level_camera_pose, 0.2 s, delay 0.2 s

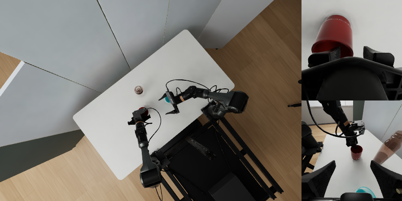R 89 982 40, -80 46 -39, -43 1 90, 100. L -92 1069 -20, -15 88 45, -95 0 -31, 46. Camera 1164, 0 100 8, 100 0 0
R522746260420546461457501590100 L477767245485588545405500469046

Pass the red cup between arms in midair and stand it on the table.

L475772247485588545405500469032
